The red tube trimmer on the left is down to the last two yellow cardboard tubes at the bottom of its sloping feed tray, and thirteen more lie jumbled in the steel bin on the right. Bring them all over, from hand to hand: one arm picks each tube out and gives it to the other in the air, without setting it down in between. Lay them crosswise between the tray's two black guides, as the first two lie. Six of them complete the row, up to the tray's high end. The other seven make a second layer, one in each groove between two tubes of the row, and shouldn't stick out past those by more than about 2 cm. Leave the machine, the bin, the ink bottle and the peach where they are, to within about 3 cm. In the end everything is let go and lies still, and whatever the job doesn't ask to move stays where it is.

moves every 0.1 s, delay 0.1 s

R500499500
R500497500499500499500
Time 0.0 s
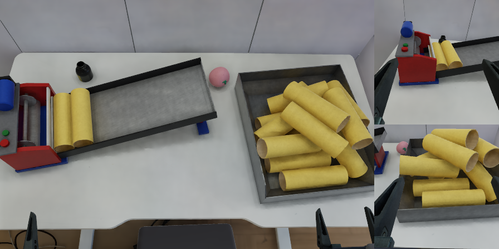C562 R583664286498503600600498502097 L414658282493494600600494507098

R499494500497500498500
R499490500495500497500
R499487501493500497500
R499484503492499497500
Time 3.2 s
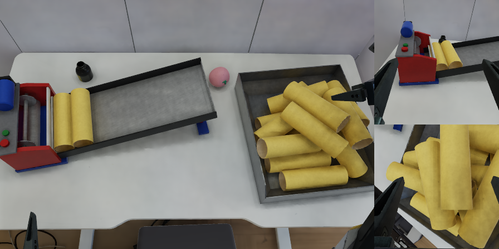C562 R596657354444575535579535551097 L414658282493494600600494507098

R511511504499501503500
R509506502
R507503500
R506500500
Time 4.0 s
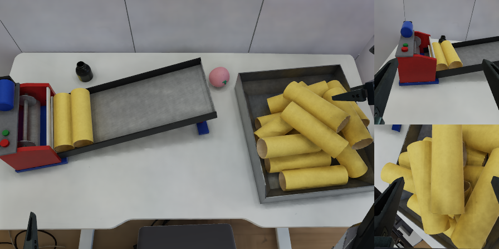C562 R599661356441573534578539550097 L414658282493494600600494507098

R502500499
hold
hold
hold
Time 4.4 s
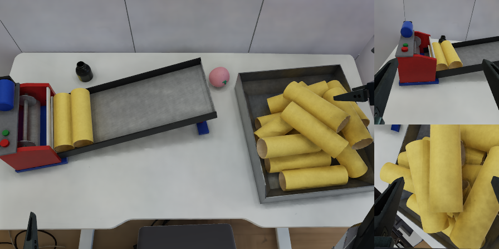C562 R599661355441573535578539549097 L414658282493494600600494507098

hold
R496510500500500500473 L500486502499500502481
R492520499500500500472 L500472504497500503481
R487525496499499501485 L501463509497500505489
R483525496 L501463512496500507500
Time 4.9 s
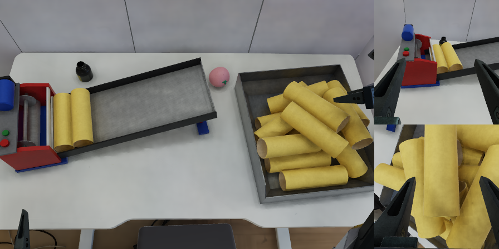C562 R599666356442573536578538549070 L414651283493497600600497507079

R484522497 L500469512496499506500
R482517498 L500470516496500506500
R483514499 L499471521496499508500
R484514499 L502470524495501508500
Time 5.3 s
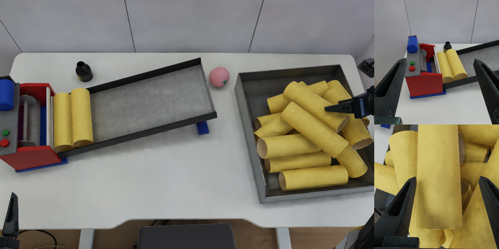C562 R597674354442573536579539548070 L414639288493501600600507507078

R487509499 L498481515497499504500
R488506499 L503483517497502505500
R488506500 L507482523496504508500
R488506500 L509482524496505507500
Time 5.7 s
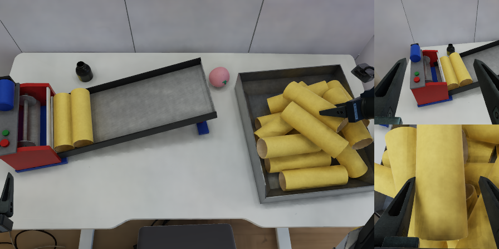C562 R595678354441573536578539548070 L414630295493506600599516506078

R489504500499498500472 L516485524496509506500
R491501501499498500472 L517486525496510507500
R492501502500498499484 L522487528496512507500
R492501501500498499487 L523489528496512507500
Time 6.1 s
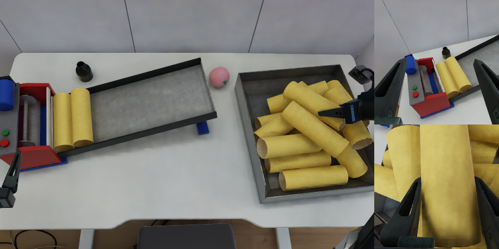C562 R594679354441572536578540548055 L420624306506512599596526491078

R492501501500498499487 L527492526497513507500
R492500501499498499487 L528493525497513507500
R494493501 L530496524497514507500
R497485501 L531497523498514507500
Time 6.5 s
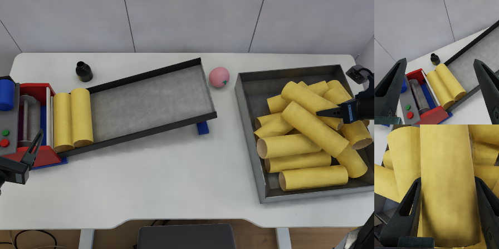C562 R592679354441573535578540549055 L429621315520517597591534475078

R496475501501499500490 L532500521498514506500
R494468501502498500490 L533500519498514506500
R484468500505494499490 L534501518498514506500
R476472500506491498490 L535503517498514506500
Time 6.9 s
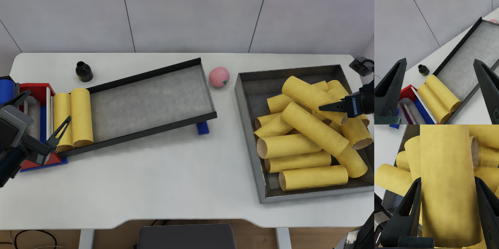C562 R590669353441573534577539551055 L443621324538523590579542455078

R468479498506490499490 L535506515499514506500
R465484498507490499490 L536507513499514506500
R463488496507489499490 L536508512499514506500
R462491496507488499490 L537508511499514505500
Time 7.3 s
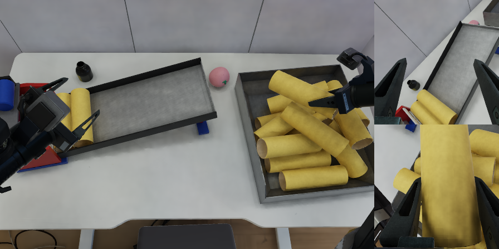C562 R579663352438572532571533562055 L455623329551527582567547442078

R462494496506489500490 L536510510499513505500
R462495496506489500490 L536511508500513505500
R462496496506489499490 L536512507500513505500
R462495496506489499490 L536513506500513505500
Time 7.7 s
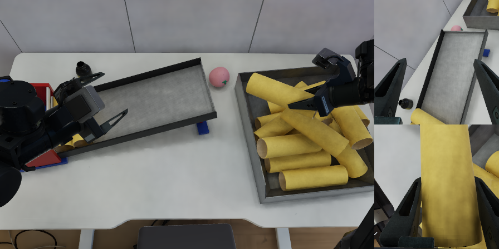C562 R565661351434570528561527574055 L468627333563532571552550431078

R462495496506489499490 L535515506500513505500
R463496496507489499490 L535516505500513505500
R463496496507489499490 L534518504500512505500
R463496495506489499490 L534519503501512505500
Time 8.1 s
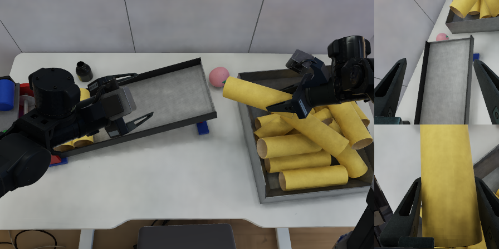C562 R550659349431568524548519586055 L483633336572538558533554423078

R464495496506489499490 L533520503501511505500
R465496496506489499490 L531520503501510505500
R470497497507489499490 L527518503501509504500
R474497498507489499490 L522516502500508503500
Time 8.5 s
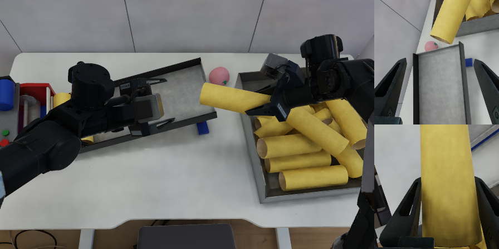C562 R537658346428567519535512593055 L494641338577542548519557420078

R485498500504494500490 L513509501500505502500
R488499500503494500490 L510507501500503502500
R487499500505491499490 L511509501501504502500
R489500499503493499490 L509507501501503501500
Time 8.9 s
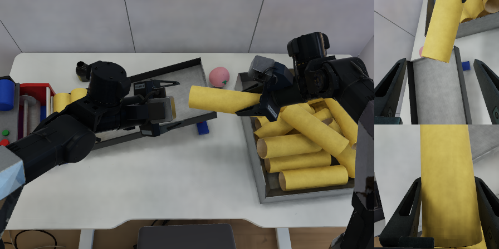C562 R532657346427566517527505596055 L498644338578544544513557419078

R491500499503494499490 L508508501500502501500
R491499499505492499490 L508505501501503501500
R492499499503494500490 L506504500
R493500499503493500490 L505505500
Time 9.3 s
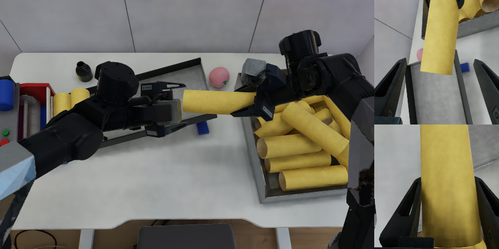C562 R529657346427567514518499598055 L501646339579545542510558419078

R492499499505491499490 L506505500500502501500
R491499499505490499490 L507506500
R491499499505490500490 L506506501500502501500
R491499499503493500490 L506505501501503501500
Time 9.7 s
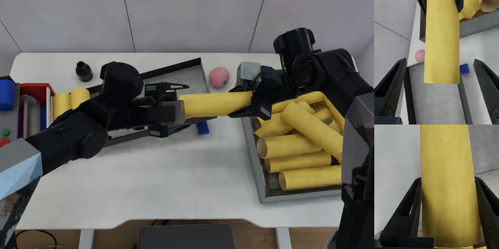C562 R527657346426567509505492600055 L502648339579546540508558419078

R491499499502495500490 L506505501
R493499499501497500490 L504504500
R497500500 L502502499
hold
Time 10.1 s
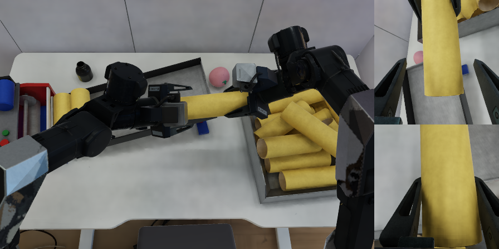C562 R525657346426567507500490599055 L504650340580546539506558419078

hold
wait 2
L502504501500499501500
L502510503500497501500
L502514505498495502500
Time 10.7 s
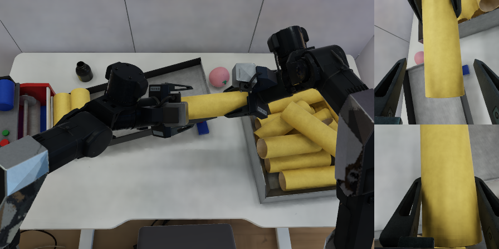C562 R524657346426567507500490599055 L504650340579546540506559420078

L502516505497493503500
L504515505498494503500
L506514505499497502500
L507514507
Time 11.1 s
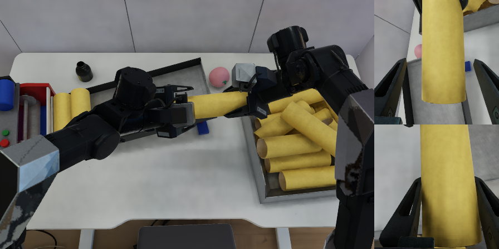C562 R524657346426567507500490599055 L505654342575549545510559420078

L508514509
L507512507499499500491
L505507506499499499491
L503503503499500499467
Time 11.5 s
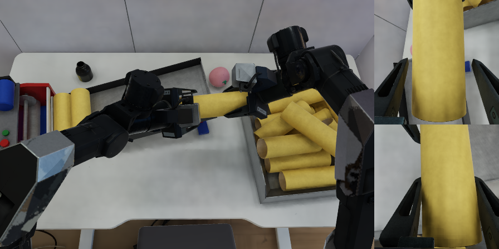C562 R524657346426567506500490599055 L508660345574550545510558419072

L501501502500500500471
L500500501500500500485
L500500501500499500488
L500500501499499500488
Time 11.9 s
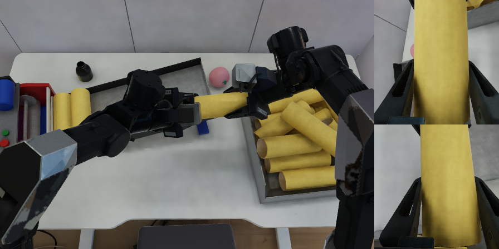C562 R524657345426567506500491600055 L508660345574550545511558419054

L500500501499500500488
R500499500501500500522
R500499500501499500522
R503492499500500500515
R506484498
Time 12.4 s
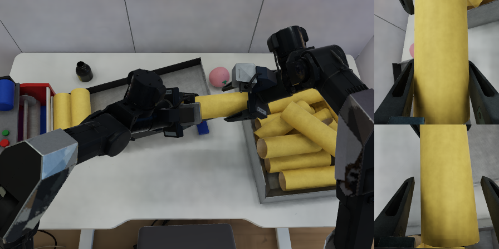C562 R524656345426567506499490599075 L508661346574550545511557419054

R511477498 L490502502499497499490
R517475499 L480506504499493499490
R525484502500505498500 L470512506497487499490
R534495506499510497500 L467510506496483498490
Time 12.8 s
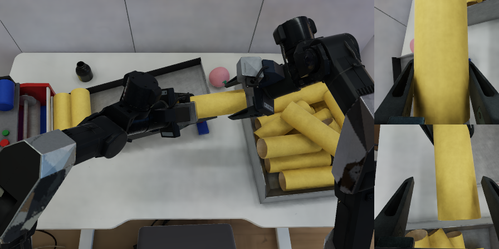C562 R526648343426567505497489599075 L504662347571550549517555419054

R536503504498511496500 L466510506496482498490
R537506503499512496500 L466510506496482499490
R536507503499512496500 L466511506495482499490
R536509502499512496500 L467510506496482498490
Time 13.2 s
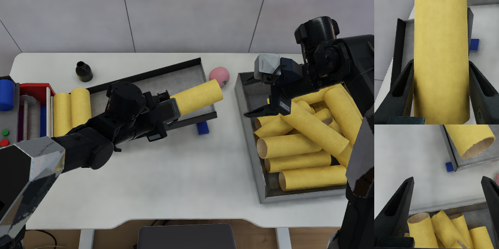C562 R538649344430570513509491599075 L490667349557552564542548423054

R535511502499512496500 L466510506496481498490
R535512502498512496500 L466510505496481499490
R535512502498512496500 L466510505496482499490
R535513502498512495500 L467510506496482498490
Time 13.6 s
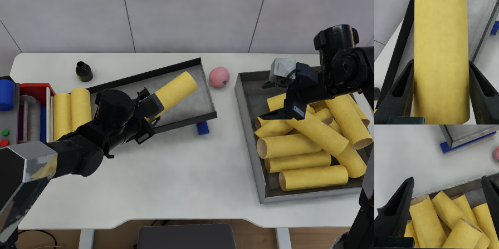C562 R547653345435573520520491598075 L478671351542555572560543433054

R534513501499512495500 L466510506496482498490
R534512501499512496500 L467510506496482498490
R534512501498512496500 L467509506496481498490
R535512501498512496500 L467510505495481499490
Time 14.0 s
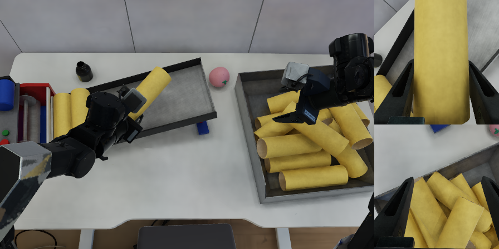C562 R557658346443577527532491594075 L466675354524558578578537449054

R532511501499512496500 L471510504495482499490
R531510501499512496500 L475509503495482499490
R526508500499511496500 L480508503495482499490
R524508500499512496500 L484506503495482499490
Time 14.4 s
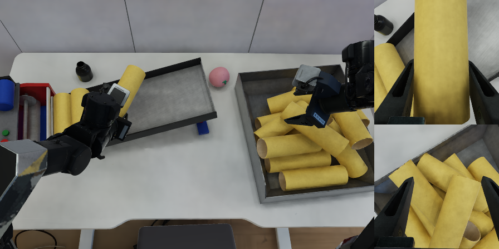C562 R566662347451581533543490590075 L455678354505563578590531469054

R521506499499511496500 L488504503495482499490
R519505499499511496500 L490503503495482499490
R517504500499512496500 L493502502496483498490
R515504499499511495500 L495503501496483498490
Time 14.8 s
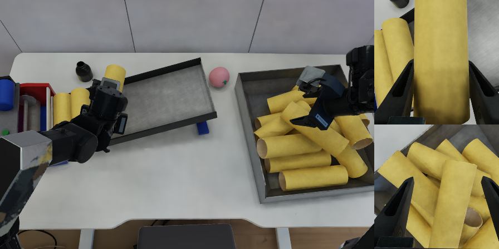C562 R571664347459583538554489583075 L449680355486568572596527493054

R513503499499510495500 L495502501495483499490
R511503499499510496500 L495502502495484500490
R511503499499508497500 L495502502497488500490
R509503498499505498500 L496502502498493500490
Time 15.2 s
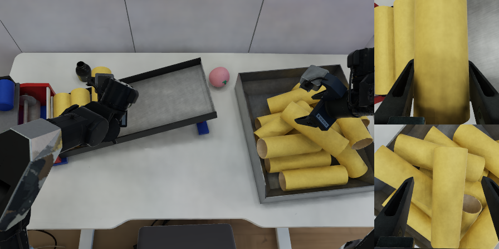C562 R575666347470586542565487575075 L446681355471573562596524517054

R506502499 L497501501499497500490
R505501499
R505500499
R505500499
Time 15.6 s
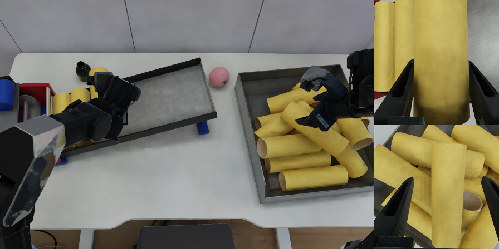C562 R576666347471586542566486574075 L446682355470574560595524518054

R505500499
R505500499
R503500499
R502500499
R502500499
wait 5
R503508501 L499506499501500498490
R504516502 L499512499502500496490
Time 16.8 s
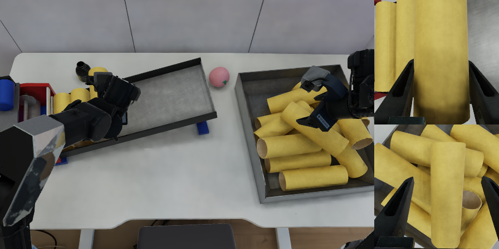C562 R576666347472586542567486573075 L446681356470573561595523519054

R504522502 L497518498502500492490
R503524503 L497518498504500488490
R502525503 L496516498505500487490
R501525504 L497515497506500488490
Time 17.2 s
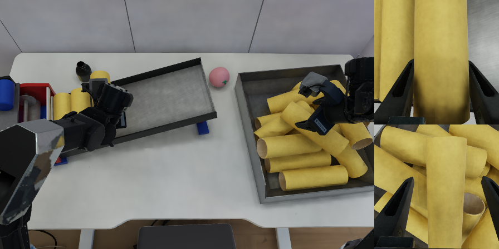C562 R578675349473586543567485573075 L446689356481573566598508519054

R500526504 L497516497504500491490
R499526504 L497517497502500493490
R499522503 L499519498501500496490
R498517503 L500521498
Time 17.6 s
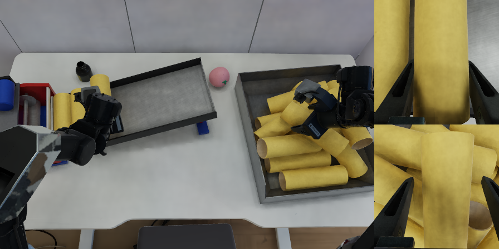C562 R578682350473586543567485573075 L445693356488570570598497520054

R498509502499500500466 L500521497
R498504501499500500466 L501516498
R498501501500500500480 L501509499500500500514
R497502501500499500489 L501504499500500500508
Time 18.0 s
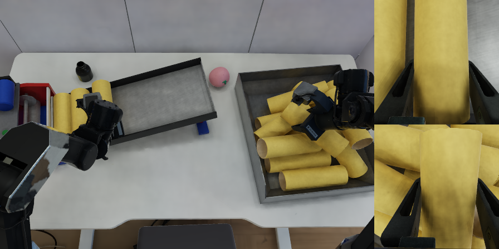C562 R578685351473587542568486572054 L445699356489570570598496520057

R497501500500499500489 L502502498
R497501500500499500489 L501502498
R497494501 L501493496
R498486500 L501483493
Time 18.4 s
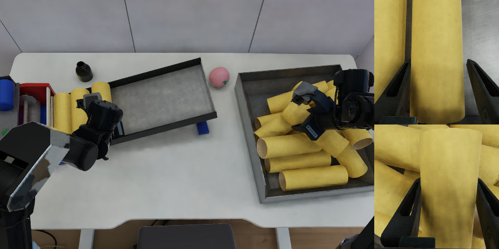C562 R578685351473587542568486572054 L445699356488571570598497520062

R498475501501501501490 L505470491
R497467502 L510461491502502498500
R492464504504504503490 L520463492505504497516
R486466505505507506490 L527470491506506496516
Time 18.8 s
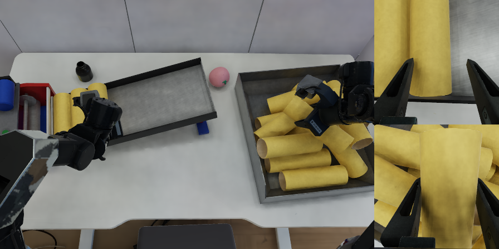C562 R578677351473586543570487570054 L446690352489571569598496519066

R479469504506507507490 L533477490506507495509
R475471504506507507490 L534480490506508495500
R471473505506507507490 L535481490507508495500
R469474506507507507490 L536482490507508495500
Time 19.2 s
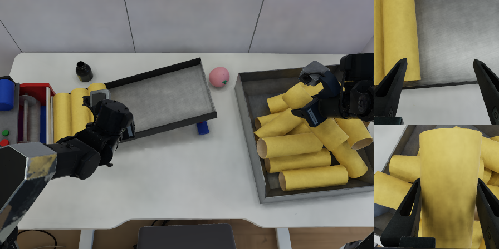C562 R573667352471581551581492558054 L458681349499565576599490510077

R468476506507507506490 L536484489507508495500
R467479505506507506490 L536485490507508495500
R465482504506506507490 L537485490507508495500
R464484504506506507490 L536486489506508495500
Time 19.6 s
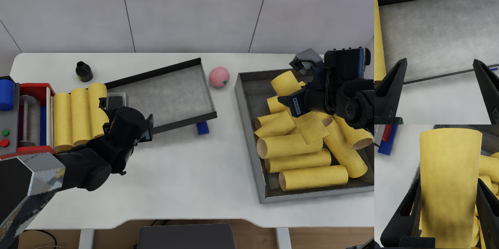C562 R562659355472574561589497545054 L471675347511557581598483499077

R464487504506506507490 L536486489507508495500
R462489504506506507490 L536486489507507495500
R462492504505507507490 L537486489506508495500
R461494503505507507490 L537486490506508495500
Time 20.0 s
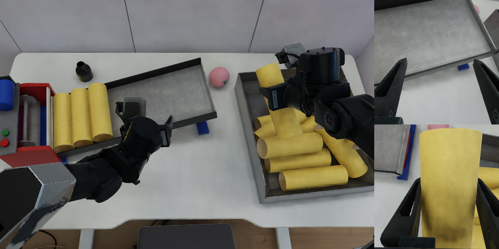C562 R549654357474566571595505530054 L486668343524547585596476486077

R461496504506506507490 L535487491507508495500
R461500503505506506490 L534488490507508495500
R465502503504507506490 L529490491507508496500
R468502502504506507490 L525491492507508496500
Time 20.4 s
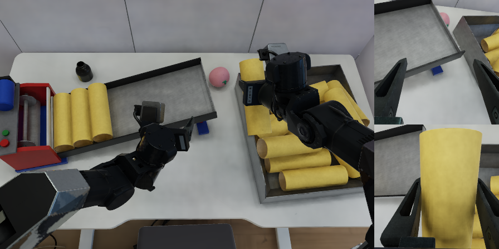C562 R538653360479558579598514516054 L499663340535536586592472475077

R473502501505506507490 L520494494506508495500
R477502500505507507490 L517496494506508496500
R480502499505507507490 L513499495506507497500
R482502499504507507490 L511500495506508496500
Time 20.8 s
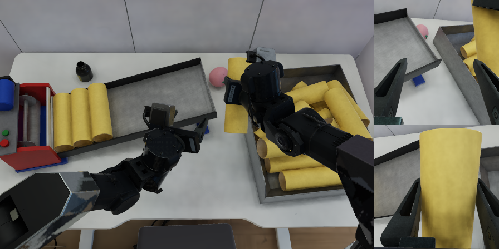C562 R532653361483551584597522506054 L505659339544526586588468464077

R484502499504507507490 L509500495506508496500
R485501499505507507490 L507501496506507497500
R486501498505508507490 L506501497506507497500
R486501498504507506490 L505502498506506497500
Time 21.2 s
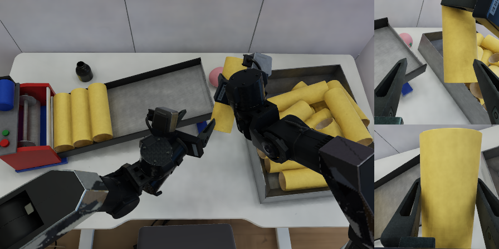C562 R529653362490544589594533494054 L509657338555514582581467452077

R486501498503504504490 L505502499504504498500
R486501498502502503490 L505502498502503499500
R489500498 L503501499
R491499498 L501501499
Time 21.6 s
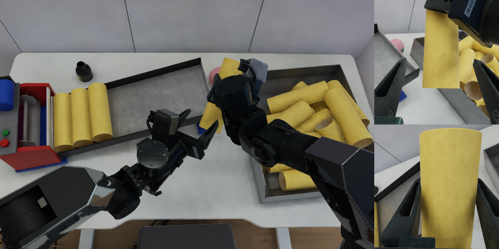C562 R526655362495542591592538487054 L511657337559508580577467446077

R493497498 L501502499
R493497498
R494498498
R494498498
R495498498
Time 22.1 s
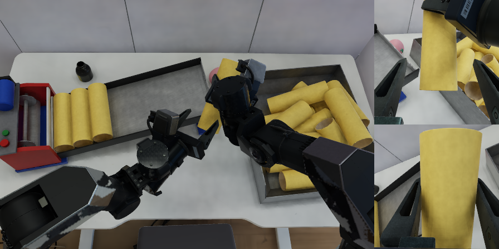C562 R525655361495541591592538488054 L511657337560508580577467446077

R497499499
hold
hold
hold
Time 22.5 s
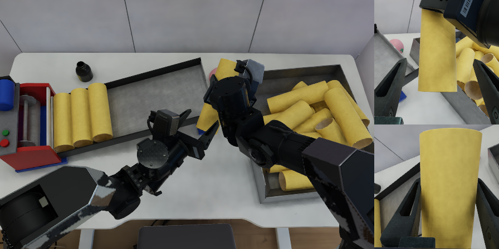C562 R524654361494541591592539489054 L511657337560508580577468446077

L504505504
L509509508501501499500
L513513512
L513511514
L512508514
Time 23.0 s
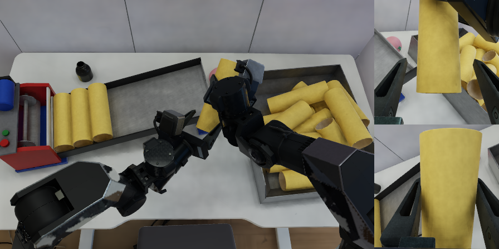C562 R524654361494541591592539489054 L515663340561508579577468445077

L511506512
L509504510501500500492
L507503508500500500492
L503501505500500500467
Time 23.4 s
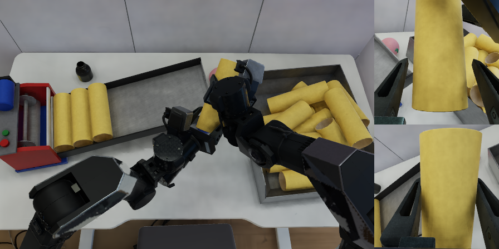C562 R524654361494541591592539489054 L519665344561508579577468444071

L501499503500500499471
L500498502500500499484
L500499502500500500488
L500499502500500500488
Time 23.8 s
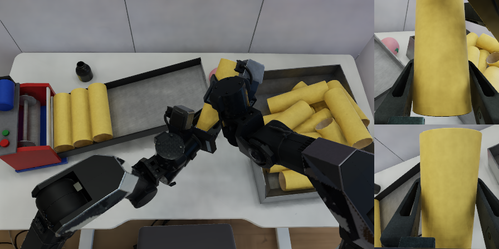C562 R525654361494541591592538488054 L519665344561508579577468444054

L500498502500500499488
R500500500500500500523 L500498501
R500500499500500500523
R501495492500500500515
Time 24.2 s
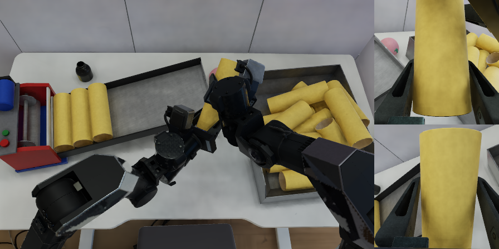C562 R525654361495541591592538488074 L519665344561508579576468444054

R502490485
R507484478
R512483475
R522491481497499497500
